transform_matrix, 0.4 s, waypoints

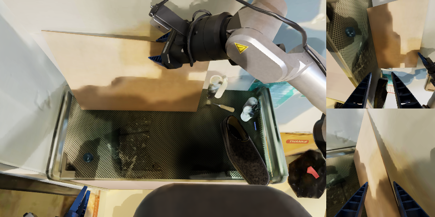R 512 46 310, 36 67 -65, 92 -34 16, 51. L 150 236 133, 94 -23 -24, 22 -9 97, 40. Camera 136 19 784, 39 1 -92, 2 -100 0
right matrix: 0.115 0.924 0.364 0.512 0.661 -0.345 0.667 0.046 0.742 0.164 -0.650 0.310; gripper: 0.051
left matrix: 0.242 0.225 0.944 0.150 0.970 -0.090 -0.227 0.236 0.034 0.970 -0.240 0.133; gripper: 0.040

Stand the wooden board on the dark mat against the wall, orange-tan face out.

right matrix: 0.118 0.924 0.363 0.481 0.666 -0.345 0.662 0.002 0.737 0.163 -0.656 0.347
left matrix: 0.243 0.236 0.941 0.148 0.969 -0.095 -0.227 0.236 0.036 0.967 -0.252 0.130
